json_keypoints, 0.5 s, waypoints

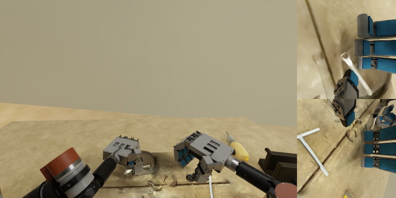R 531 -148 95, 10 16 -98, -98 -16 -12, 30, tips -99 -65 136, -96 -107 133, -71 -123 130, -44 -138 126. L 595 64 36, -4 3 -100, 96 27 -3, 0, tips -99 74 129, -85 92 118, -48 86 88, -24 102 77. Base. Camera 113 0 545, 94 0 -35, 0 -100 0
{"right": {"points": [519.3, -166.8, 212.6, 555.4, -144.2, 97.7, 506.9, -152.0, 91.6], "thumb": [-98.8, -64.9, 136.4], "index": [-96.5, -107.2, 133.2], "middle": [-70.6, -123.2, 129.7], "ring": [-44.3, -138.3, 125.6]}, "left": {"points": [599.6, 59.6, 156.1, 604.4, 66.4, 35.9, 585.2, 61.0, 36.5], "thumb": [-99.5, 74.4, 129.5], "index": [-84.5, 91.7, 118.4], "middle": [-48.0, 86.5, 87.6], "ring": [-23.8, 101.7, 77.0]}, "base": [0.0, 0.0, 0.000]}

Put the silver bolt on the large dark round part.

{"right": {"points": [519.3, -166.9, 212.7, 556.1, -144.4, 97.9, 506.5, -152.4, 91.5], "thumb": [-98.5, -65.5, 136.0], "index": [-95.9, -106.4, 132.7], "middle": [-70.3, -122.7, 129.4], "ring": [-43.9, -137.4, 125.1]}, "left": {"points": [600.1, 60.5, 154.1, 613.9, 69.9, 33.7, 576.4, 59.3, 34.9], "thumb": [-100.1, 70.7, 132.2], "index": [-88.4, 98.0, 124.0], "middle": [-61.7, 111.9, 121.0], "ring": [-34.2, 123.4, 111.9]}, "base": [-0.2, 0.0, 0.000]}
